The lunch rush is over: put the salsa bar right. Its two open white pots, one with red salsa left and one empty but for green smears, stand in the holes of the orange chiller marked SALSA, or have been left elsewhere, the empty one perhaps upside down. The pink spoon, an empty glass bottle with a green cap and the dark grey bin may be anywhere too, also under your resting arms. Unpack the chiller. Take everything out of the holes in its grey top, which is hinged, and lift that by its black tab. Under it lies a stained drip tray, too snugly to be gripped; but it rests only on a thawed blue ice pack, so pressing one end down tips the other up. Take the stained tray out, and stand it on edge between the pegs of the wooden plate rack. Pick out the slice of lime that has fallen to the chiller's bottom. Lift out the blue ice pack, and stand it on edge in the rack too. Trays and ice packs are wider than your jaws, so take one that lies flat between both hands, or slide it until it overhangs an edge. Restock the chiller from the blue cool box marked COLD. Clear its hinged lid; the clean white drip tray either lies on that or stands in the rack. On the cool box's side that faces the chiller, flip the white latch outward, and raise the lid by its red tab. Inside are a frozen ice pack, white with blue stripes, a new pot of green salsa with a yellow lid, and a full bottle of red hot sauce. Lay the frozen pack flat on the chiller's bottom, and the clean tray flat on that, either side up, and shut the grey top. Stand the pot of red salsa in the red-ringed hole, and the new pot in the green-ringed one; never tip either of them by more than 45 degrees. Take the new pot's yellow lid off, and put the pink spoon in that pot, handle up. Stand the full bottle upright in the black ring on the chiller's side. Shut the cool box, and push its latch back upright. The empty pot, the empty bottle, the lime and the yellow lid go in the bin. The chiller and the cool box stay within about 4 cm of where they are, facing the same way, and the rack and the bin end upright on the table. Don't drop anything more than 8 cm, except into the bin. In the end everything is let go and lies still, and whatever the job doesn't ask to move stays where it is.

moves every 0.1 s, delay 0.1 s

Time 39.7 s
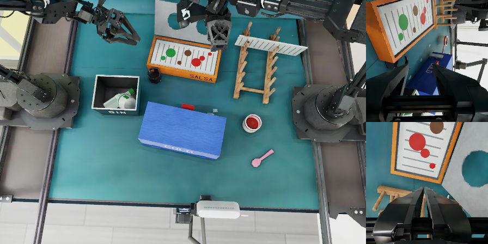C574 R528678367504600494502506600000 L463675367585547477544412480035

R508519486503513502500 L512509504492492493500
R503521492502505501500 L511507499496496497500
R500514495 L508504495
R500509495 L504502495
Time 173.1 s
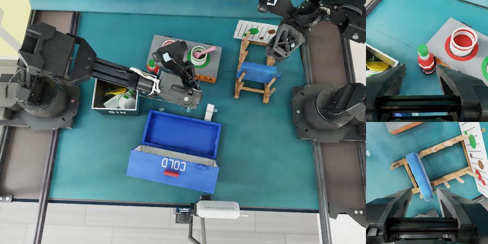C574 R565660353482598509553502585039 L483676339452561563586517548045

L510481424471519483500
L509483420470520483464
L508485421469520484464
L507486421469520484477
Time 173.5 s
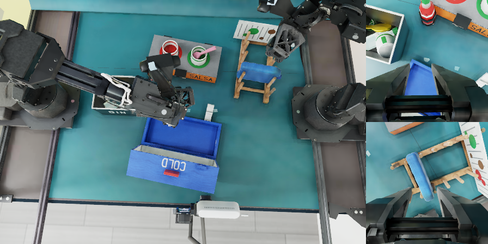C574 R565660353482598509553502585039 L485668312478586546597512523022

L507485420469520483500
L507486420469520483500
L508486419469521483500
L508487425471519484500
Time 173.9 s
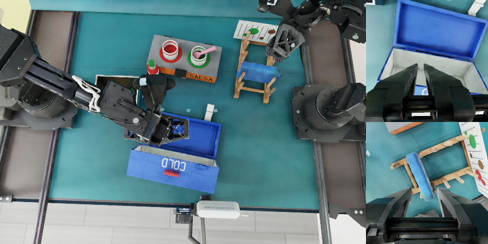C574 R565660353482598509553502585039 L486662282505600508600496494007

L507487429473517485500
L506491445479513489500
L505497459485509492500
L505503476491505494500
